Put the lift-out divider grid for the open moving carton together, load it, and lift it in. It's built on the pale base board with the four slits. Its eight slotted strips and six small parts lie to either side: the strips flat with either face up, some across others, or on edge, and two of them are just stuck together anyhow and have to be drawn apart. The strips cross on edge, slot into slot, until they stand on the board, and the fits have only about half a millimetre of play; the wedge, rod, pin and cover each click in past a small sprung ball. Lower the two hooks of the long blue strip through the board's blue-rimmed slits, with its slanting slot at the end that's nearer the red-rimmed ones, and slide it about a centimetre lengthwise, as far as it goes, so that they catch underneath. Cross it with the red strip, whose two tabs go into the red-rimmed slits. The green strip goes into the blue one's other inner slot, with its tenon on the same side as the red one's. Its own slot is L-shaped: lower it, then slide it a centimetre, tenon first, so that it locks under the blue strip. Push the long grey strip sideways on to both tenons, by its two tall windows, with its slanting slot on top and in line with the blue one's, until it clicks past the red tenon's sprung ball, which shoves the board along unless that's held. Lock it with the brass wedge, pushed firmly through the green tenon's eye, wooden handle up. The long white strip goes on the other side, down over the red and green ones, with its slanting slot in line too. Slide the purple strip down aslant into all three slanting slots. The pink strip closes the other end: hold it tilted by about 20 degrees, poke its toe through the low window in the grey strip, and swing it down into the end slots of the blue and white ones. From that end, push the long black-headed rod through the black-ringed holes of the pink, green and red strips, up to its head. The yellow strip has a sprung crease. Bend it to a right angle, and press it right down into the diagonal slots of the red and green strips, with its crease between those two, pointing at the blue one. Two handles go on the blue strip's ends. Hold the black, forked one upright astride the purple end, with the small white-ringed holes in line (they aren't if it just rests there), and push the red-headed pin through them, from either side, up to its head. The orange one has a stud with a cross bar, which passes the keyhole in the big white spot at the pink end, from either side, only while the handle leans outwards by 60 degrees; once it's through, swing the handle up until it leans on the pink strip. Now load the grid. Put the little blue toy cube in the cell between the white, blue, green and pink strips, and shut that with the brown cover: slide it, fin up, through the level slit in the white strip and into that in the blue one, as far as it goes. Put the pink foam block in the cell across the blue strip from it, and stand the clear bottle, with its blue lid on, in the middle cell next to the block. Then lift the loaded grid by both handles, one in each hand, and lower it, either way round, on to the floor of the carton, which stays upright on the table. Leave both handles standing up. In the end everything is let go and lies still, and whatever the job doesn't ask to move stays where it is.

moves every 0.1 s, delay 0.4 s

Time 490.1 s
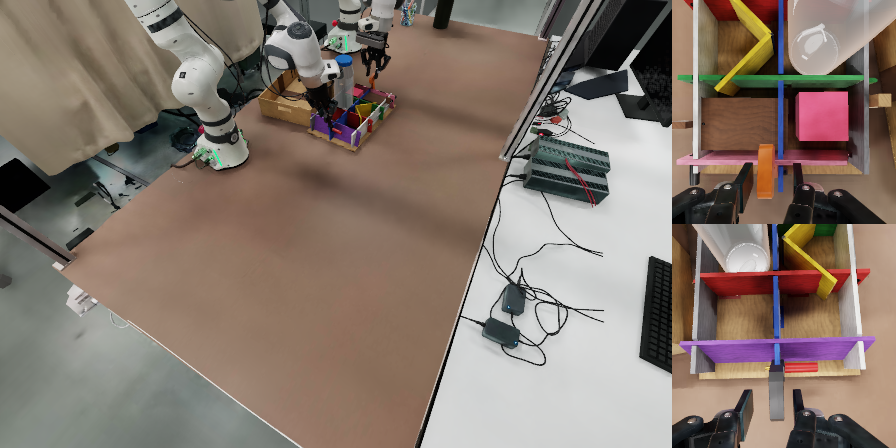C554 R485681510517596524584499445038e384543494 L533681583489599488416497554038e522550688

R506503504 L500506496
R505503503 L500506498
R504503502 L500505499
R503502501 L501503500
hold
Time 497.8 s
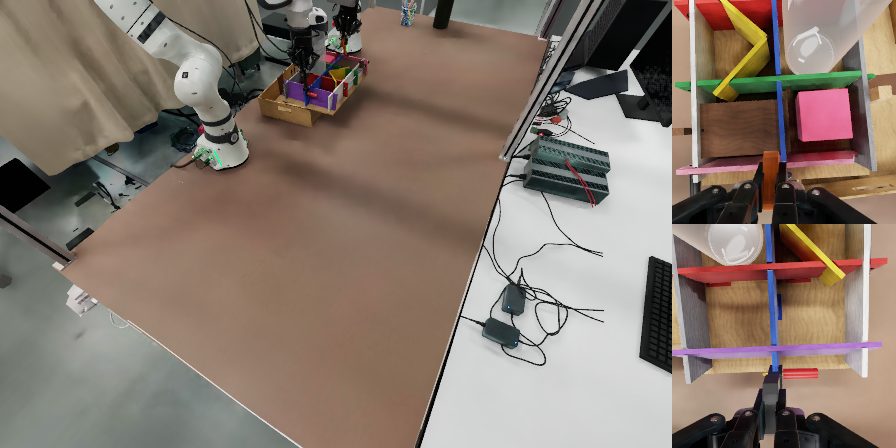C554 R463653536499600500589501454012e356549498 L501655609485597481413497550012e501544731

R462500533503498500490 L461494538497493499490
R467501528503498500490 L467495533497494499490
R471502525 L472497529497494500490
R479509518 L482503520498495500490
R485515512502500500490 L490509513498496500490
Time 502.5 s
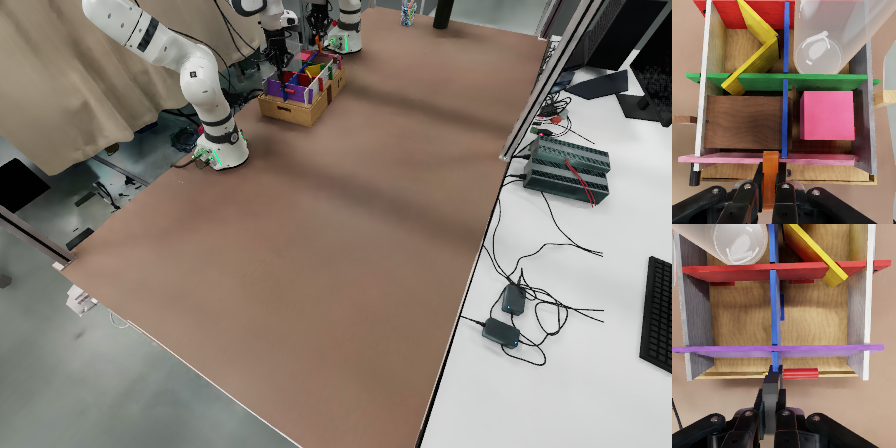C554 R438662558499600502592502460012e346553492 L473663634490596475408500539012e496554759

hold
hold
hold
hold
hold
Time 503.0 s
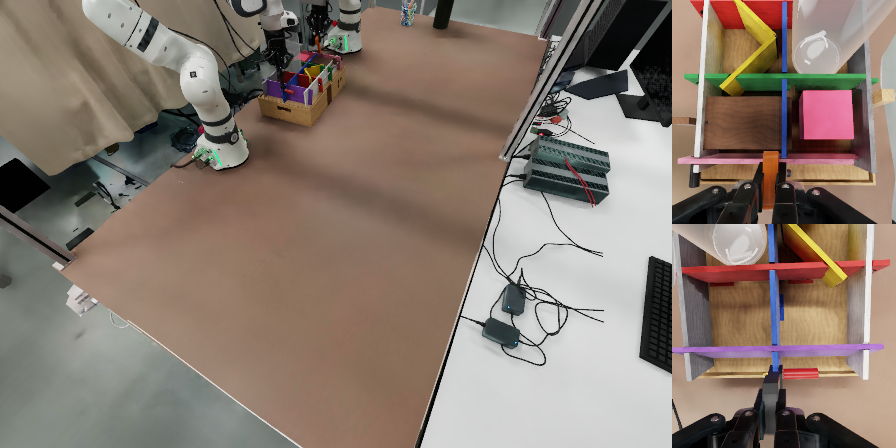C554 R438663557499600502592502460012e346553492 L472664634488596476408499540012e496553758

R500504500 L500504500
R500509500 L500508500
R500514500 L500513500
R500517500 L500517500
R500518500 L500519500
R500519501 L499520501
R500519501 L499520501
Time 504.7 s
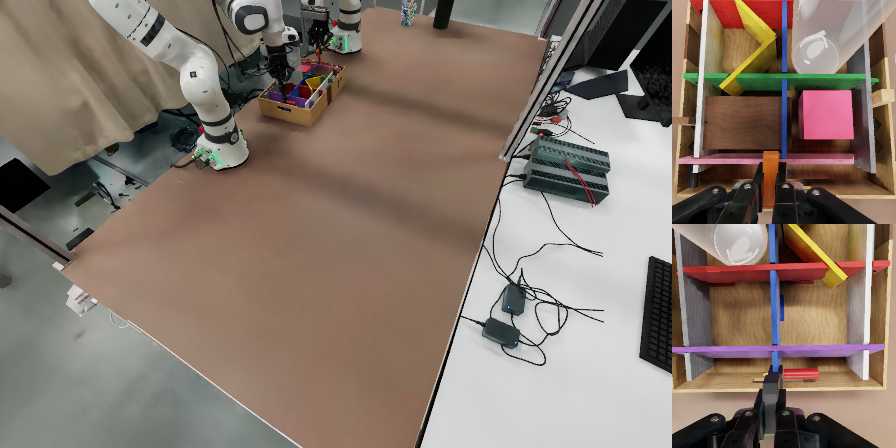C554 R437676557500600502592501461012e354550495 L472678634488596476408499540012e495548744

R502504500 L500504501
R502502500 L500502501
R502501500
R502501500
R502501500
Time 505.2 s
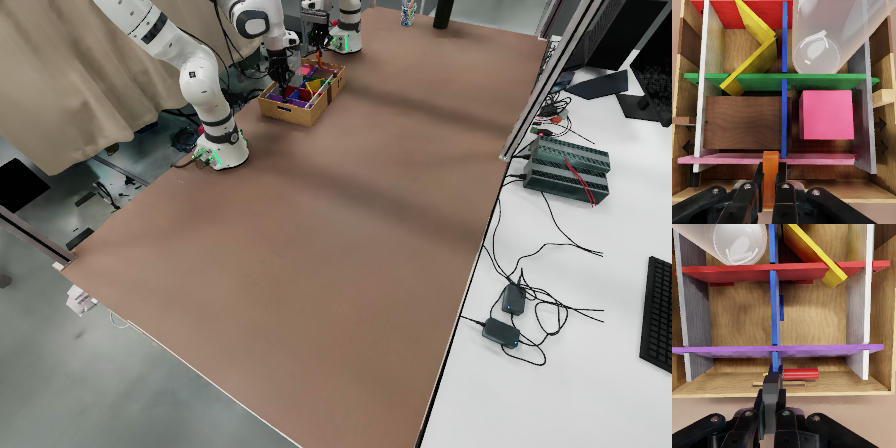C554 R437680557500600502592501460012e357549497 L472681634488596476408498540012e496547740

hold
hold
hold
hold
hold
hold
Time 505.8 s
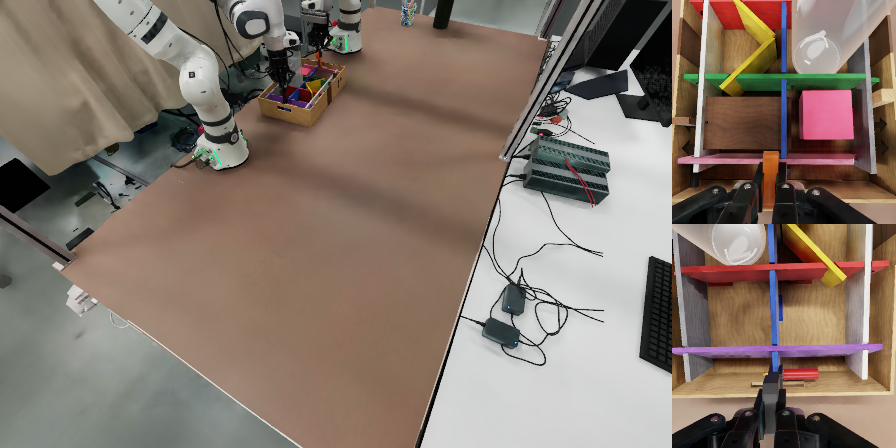C554 R438680557500600502592501460012e357549497 L472681634488596476408499540012e496547739

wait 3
R499499499502500499490 L500501500
R499499498504500498490 L500500499501500499490
R499499497506500498490 L500500499502500499490
R498499495507500496490
R497499494507500495490 L499500498503500499490
R496499493507500494490 L499500498504500499490
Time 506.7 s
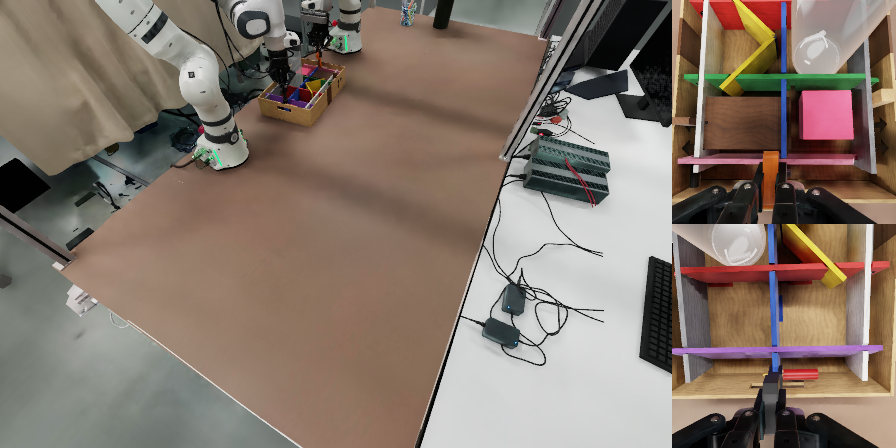C554 R438680558499600503592502460012e357549497 L472681634488596476409499540012e495547739

R495499493505500495490 L499500498504500499490
R496499493503500496490 L499500498504499499490
R496499494502500497527 L499500499503499499527
R497499495501500498527 L499499500502499499527
R497499495501500498527 L500499500502498500527
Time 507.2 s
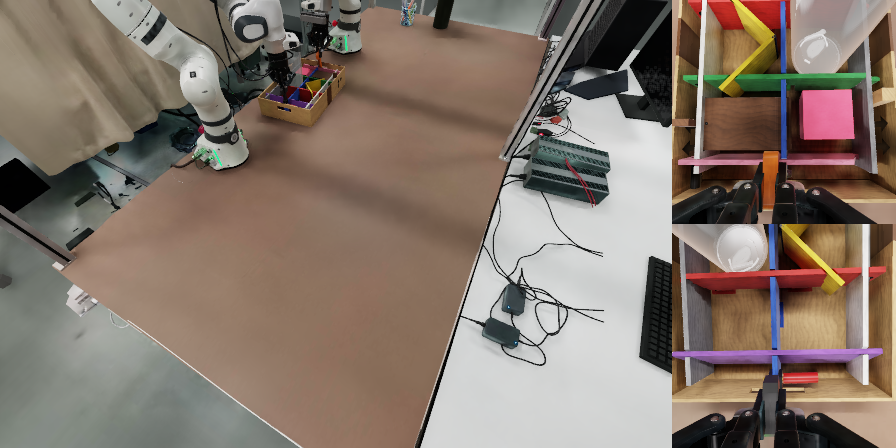C554 R438680557501599511592503460012e355549495 L472681634489597477409499541012e495547739

R495501494501500499519 L500501502502499500518
R494502494500500500511 L500502504502499500509
R496502495 L500502504
R498502498 L500501503
hold
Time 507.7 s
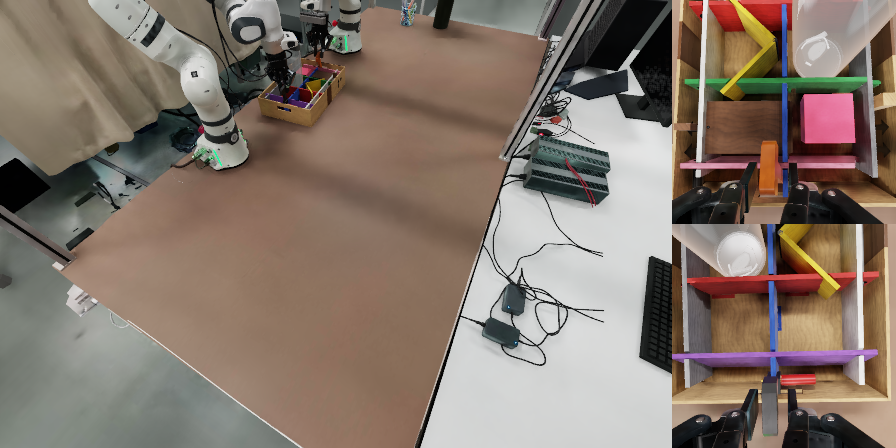C554 R438679557504599513592502460033e353550493 L472680632489597478409499541035e494547738

hold
hold
hold
hold
hold
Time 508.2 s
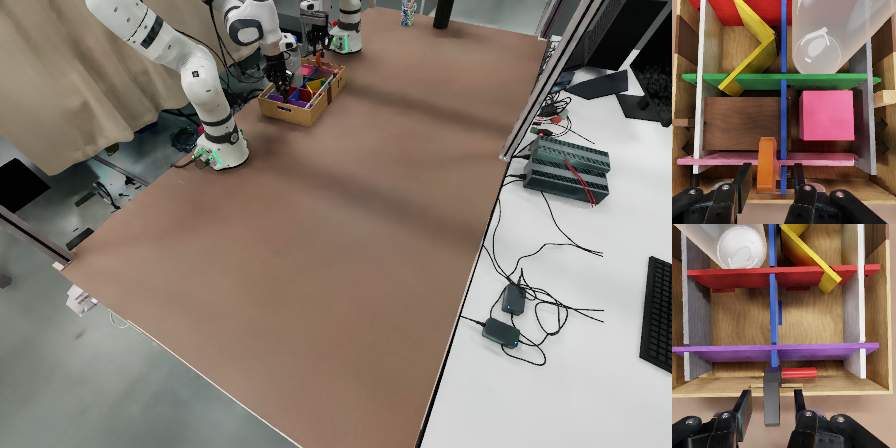C554 R437680556504599513592501460040e351551491 L472681633489597479408499540040e494547740

R499492500 L502486503
R499482499 L503472506
R498465497 L505457508
R499449494 L506447509e496530575
R499438491e444535480 L506443511497500499500e496535577
R499434488498499497500e445537481 L507442513497500499500
R500451487497500496500 L506458510497500499500
R502470487497501496500 L504474507497500500500
R502487487496502498500 L501488505
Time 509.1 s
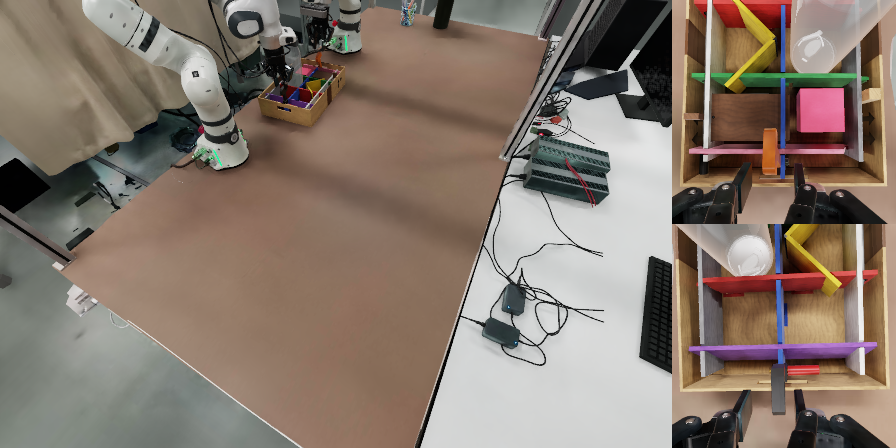C554 R436672556501599515592505460040e346553489 L473671635489598482408497540040e493550749

R502496488496502499500 L500497504
R503499489496503500500 L500500503
R503499489496503500500 L500501503
R503498491496502500500 L499501503
R502498495 L499500502
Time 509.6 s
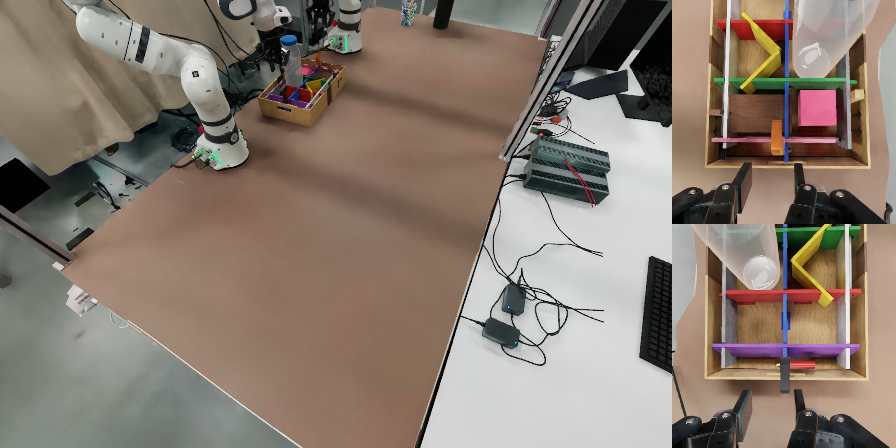C554 R436658556503599517593503462040e335561484 L474659637490597479408499540040e492559765

R501497499
R500497502
R500498502
hold
hold
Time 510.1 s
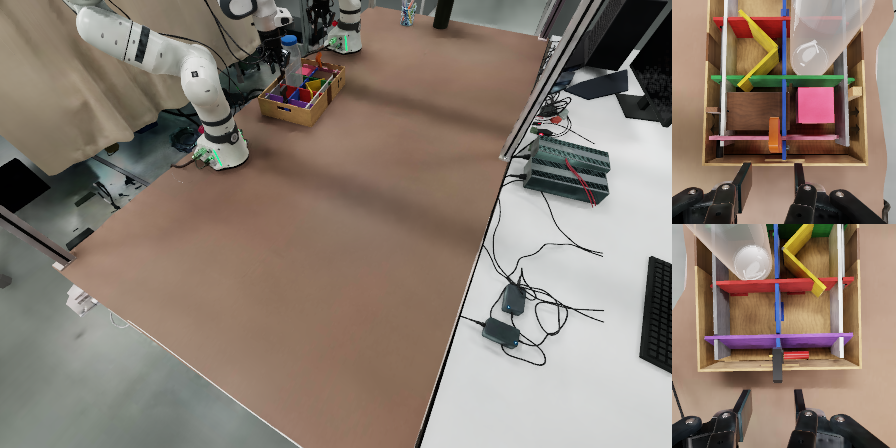C554 R436658553503599513592502460040e334562485 L474659638489597480408498540040e493559765

hold
hold
hold
hold
hold
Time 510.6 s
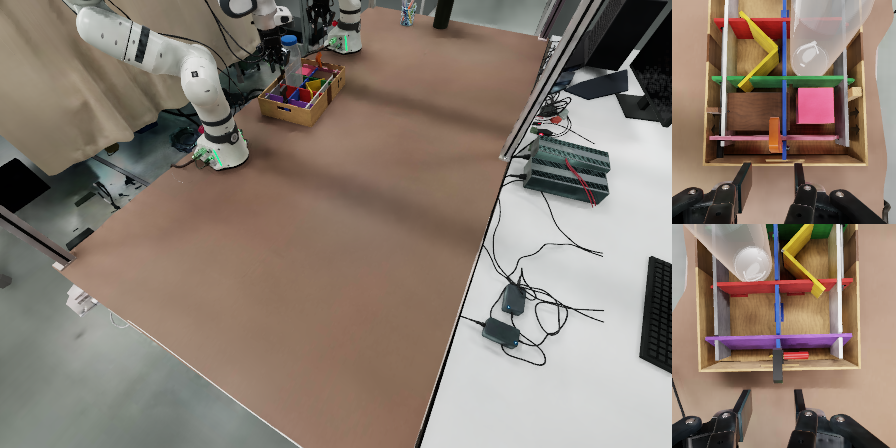C554 R436657553503599512592502460040e334562485 L474659638489597479408498540040e493559766

hold
hold
hold
hold
hold
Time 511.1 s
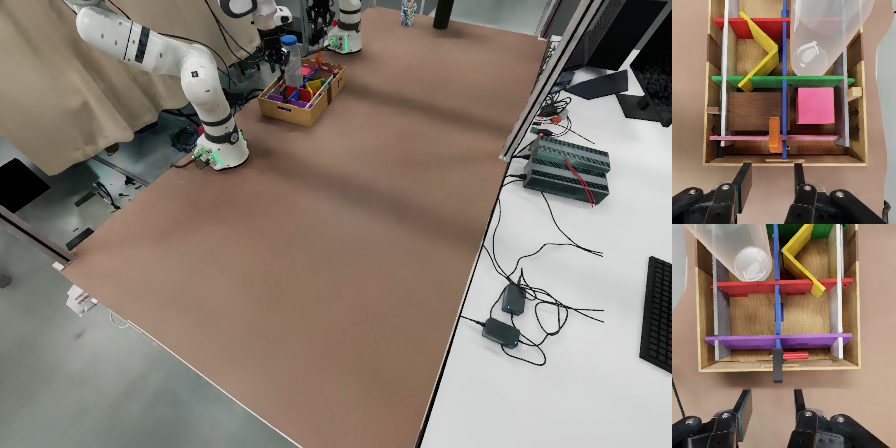C554 R436657553503599512592502460040e334562485 L474659638489597479408498540040e493559766

hold
hold
hold
hold
hold
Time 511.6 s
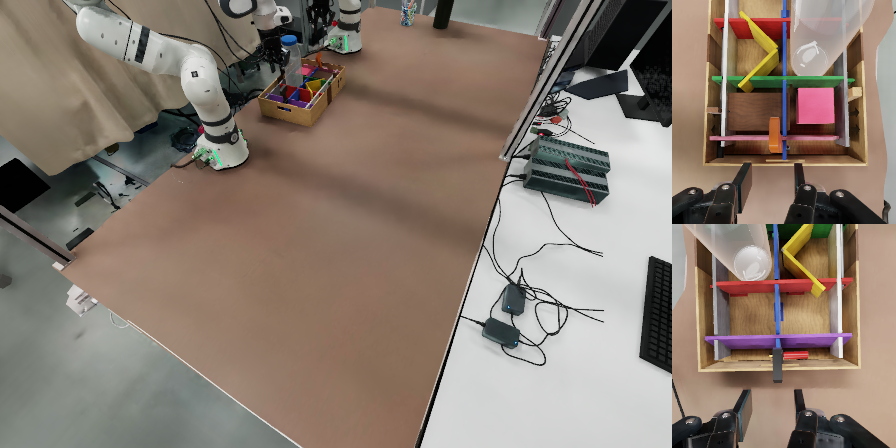C554 R436657553504599512592502460040e334562485 L474659638489597479408498540040e493559766

done
